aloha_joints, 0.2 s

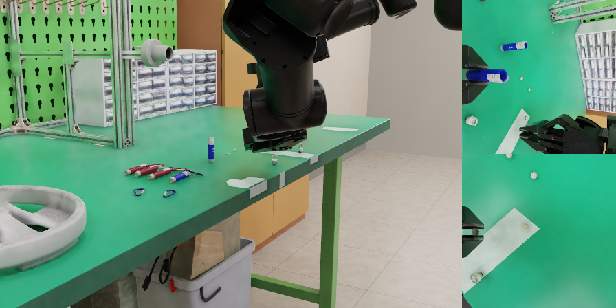R joints -62 -32 92 -89 -159 -10 -74, 442 -108 47, -1 -1 -100, -64 -77 2, 7. L joints -34 53 -93 -104 51 -13 24, 407 70 63, 72 -59 -37, -63 -77 0, 13. Camera -173 1087 297, 51 -83 -22, -85 -53 0
[-0.596, 0.928, -1.624, -1.819, 0.889, -0.233, 0.425, 0.12, -1.074, -0.562, 1.614, -1.555, -2.775, -0.182, -1.284, 0.07]

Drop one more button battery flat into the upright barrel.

[-0.596, 0.928, -1.624, -1.819, 0.889, -0.233, 0.425, 0.00, -1.106, -0.485, 1.588, -1.636, -2.783, -0.302, -1.366, 0.00]
